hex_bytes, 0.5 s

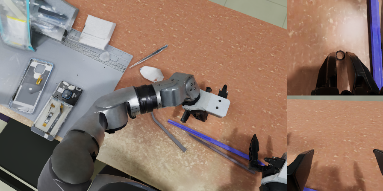R 316 642 89, 20 35 91, 97 5 -23, 81. L 172 717 171, 47 84 -28, -47 -3 -88, 13. Camera 731, 0 95 31, 100 0 0

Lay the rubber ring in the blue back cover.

8008008008008008000008548087928087FF80CEC3
